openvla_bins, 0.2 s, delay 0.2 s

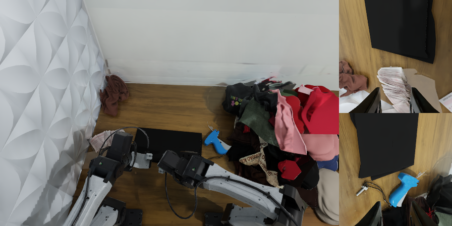R 75 185 798, 10 -7 99, 7 -99 -7, 30. L -159 161 818, 7 -1 100, -13 99 2, 30. Camera 932, 1 -57 -82

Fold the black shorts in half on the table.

128 128 128 127 128 128 78 129 128 128 127 128 127 78
